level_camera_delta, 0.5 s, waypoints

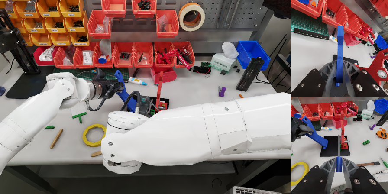R 4 507 347, 14 72 68, 98 0 -21, 14. L -109 555 547, 49 60 63, 84 -53 -15, 12. Camera 672, 0 74 67, 100 0 0

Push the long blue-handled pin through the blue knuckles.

R419519463501497500486 L500500500500500500488
